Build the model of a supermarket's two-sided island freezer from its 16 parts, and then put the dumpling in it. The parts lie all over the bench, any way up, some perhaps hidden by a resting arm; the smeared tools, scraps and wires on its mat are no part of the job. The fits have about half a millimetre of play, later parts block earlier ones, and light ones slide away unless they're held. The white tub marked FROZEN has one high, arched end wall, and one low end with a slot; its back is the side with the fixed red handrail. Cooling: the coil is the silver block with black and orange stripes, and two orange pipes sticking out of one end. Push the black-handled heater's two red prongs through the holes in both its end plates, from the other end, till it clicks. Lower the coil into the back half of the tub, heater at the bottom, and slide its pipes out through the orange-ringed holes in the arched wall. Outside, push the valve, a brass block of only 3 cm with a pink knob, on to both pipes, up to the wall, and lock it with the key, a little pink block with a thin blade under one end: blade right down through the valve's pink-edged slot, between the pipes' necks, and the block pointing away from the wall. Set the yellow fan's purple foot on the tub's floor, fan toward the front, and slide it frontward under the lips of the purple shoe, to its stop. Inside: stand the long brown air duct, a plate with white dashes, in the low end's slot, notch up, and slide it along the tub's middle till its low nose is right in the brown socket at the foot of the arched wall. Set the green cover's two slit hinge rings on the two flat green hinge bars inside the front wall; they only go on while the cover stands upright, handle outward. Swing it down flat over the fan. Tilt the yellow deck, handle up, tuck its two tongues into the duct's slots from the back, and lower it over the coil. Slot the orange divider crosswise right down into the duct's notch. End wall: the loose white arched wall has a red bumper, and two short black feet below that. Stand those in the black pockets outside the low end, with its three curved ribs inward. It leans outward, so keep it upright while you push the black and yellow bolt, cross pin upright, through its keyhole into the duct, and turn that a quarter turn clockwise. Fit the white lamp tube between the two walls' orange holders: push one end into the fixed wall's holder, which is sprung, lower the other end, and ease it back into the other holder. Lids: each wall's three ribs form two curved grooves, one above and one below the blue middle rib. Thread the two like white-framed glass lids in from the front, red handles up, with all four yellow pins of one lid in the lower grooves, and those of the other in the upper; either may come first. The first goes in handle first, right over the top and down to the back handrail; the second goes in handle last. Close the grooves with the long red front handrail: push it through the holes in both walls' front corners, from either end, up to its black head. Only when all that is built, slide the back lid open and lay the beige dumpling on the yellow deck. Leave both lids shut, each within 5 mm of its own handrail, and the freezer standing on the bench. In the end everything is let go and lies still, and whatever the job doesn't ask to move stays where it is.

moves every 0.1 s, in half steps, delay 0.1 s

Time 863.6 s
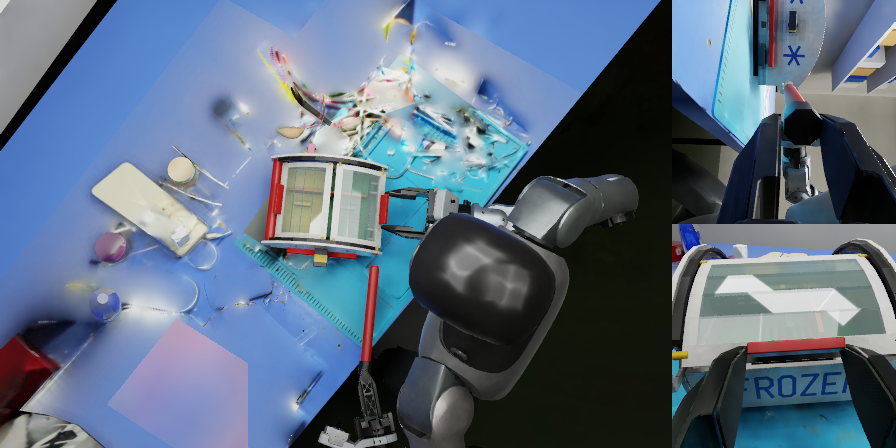C580 R528786309401507508508509599050e607754309 L515785248483500599497400499020e541743195

R488494501498500494490
R488492501499500491490
R488492501498500489490
R488492501498500489490
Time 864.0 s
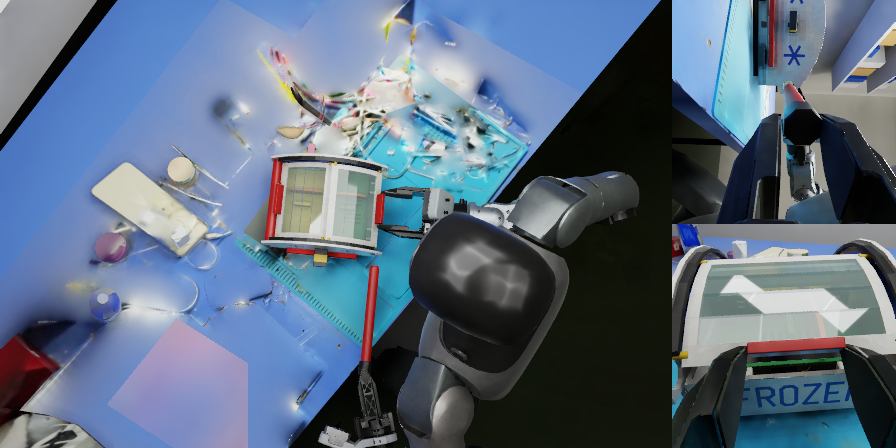C580 R526785309401511508509510599050e608753310 L515785248483500599497400499020e541743195

R493494500500500493490
R497498499
hold
hold
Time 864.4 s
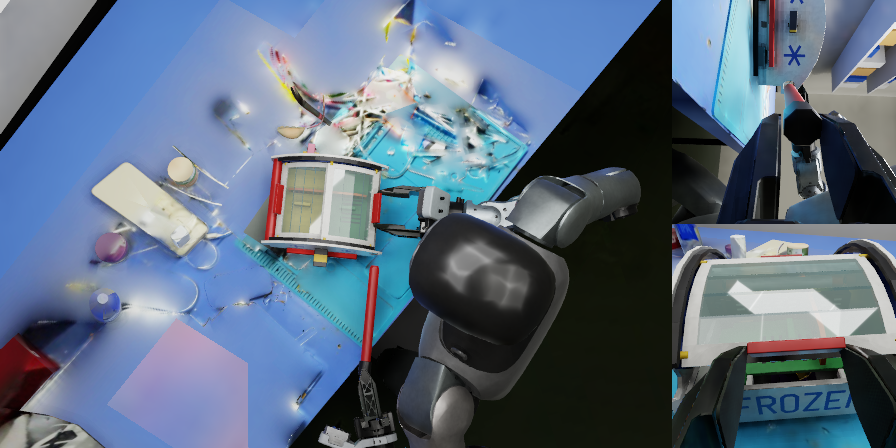C580 R525784309401515508510510599050e608752311 L515785248483500599497400499020e541743195

hold
L502502506
L502502513
L503502515502498499490
L504502517
L502504518
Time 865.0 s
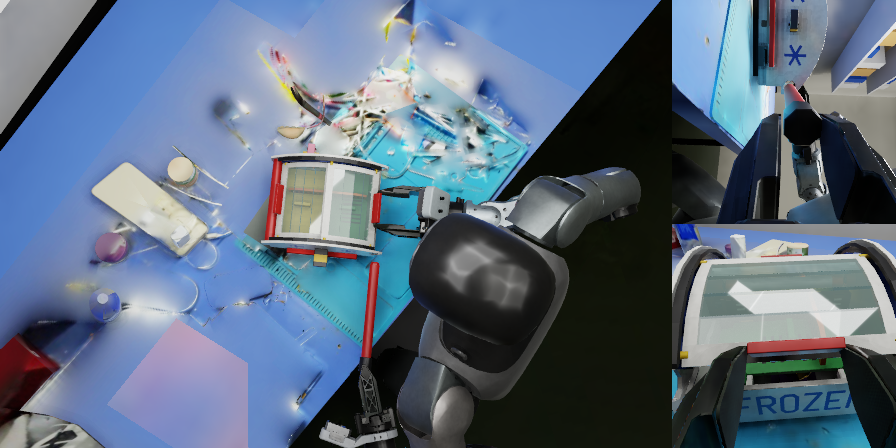C580 R525784309401515508510510599050e608752311 L516785250483499599496400499020e541744195

L502504518
L502502511
L501500504
hold
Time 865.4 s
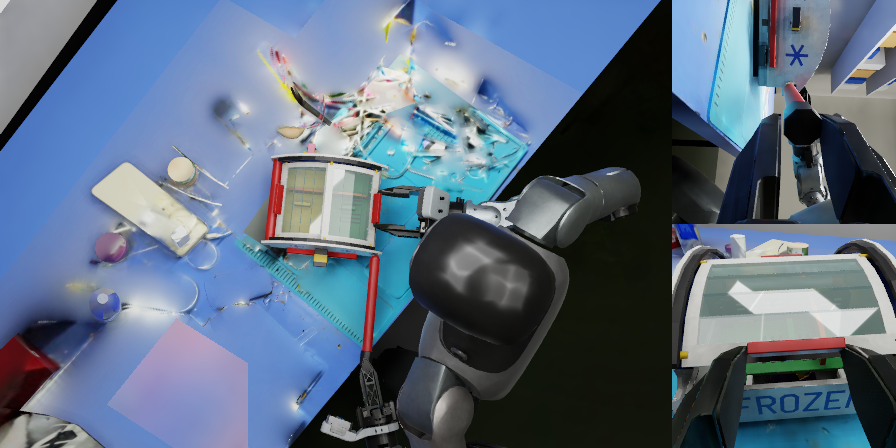C580 R525784309401515508510510599050e608752311 L516785252483499598496400498020e542745196

hold
L500500500501498502490
L498500501502498503490
L498500501
L500502500
hold
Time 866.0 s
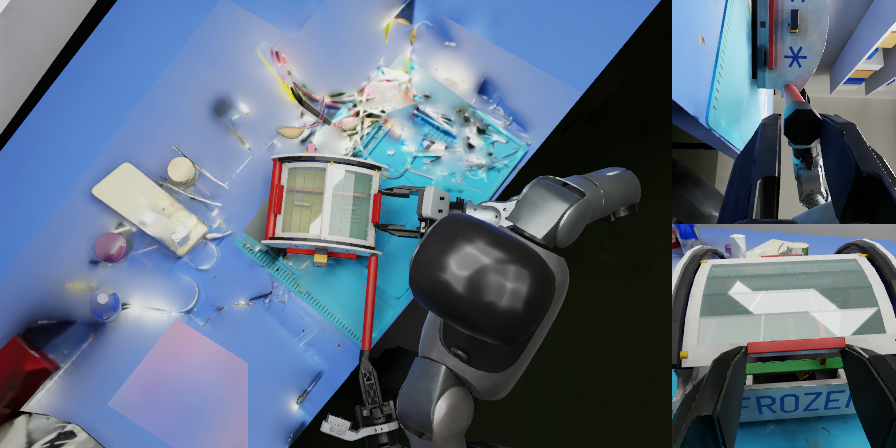C580 R525784309401515508510510599050e608752311 L516785252482498598497400498020e542746196

hold
L501500504
L500500507
L501500512
